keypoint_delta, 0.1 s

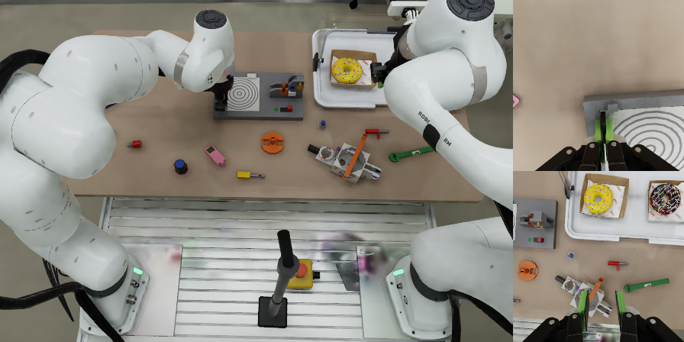R 302 760 572, -1 95 31, 100 0 6, 36. L -101 1013 675, 0 100 1, 2 -1 100, 7. Camera 1051, 0 91 42, 100 0 0

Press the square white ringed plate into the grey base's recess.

R500500500495500500504500500 L499500499500500515499500485
